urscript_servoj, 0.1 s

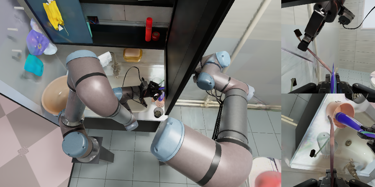R joints 62 -106 125 -110 -51 -54, 457 -212 251, 32 54 -78, -50 79 34, 6. L joints 30 -61 137 -242 -102 183, 355 -155 201, 30 -92 -24, -95 -31 0, 12. Camera -97 -14 994, 46 0 -89, 5 -100 2
servoj([1.0790, -1.8522, 2.1818, -1.9175, -0.8988, -0.9426]) # right
rq_move(238) # right
servoj([0.5226, -1.0662, 2.3941, -4.2304, -1.7801, 3.1987]) # left
rq_move(221) # left

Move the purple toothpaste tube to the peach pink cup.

rq_move(255) # right
servoj([0.5240, -0.9827, 2.3915, -4.3088, -1.7817, 3.1981]) # left
rq_move(255) # left
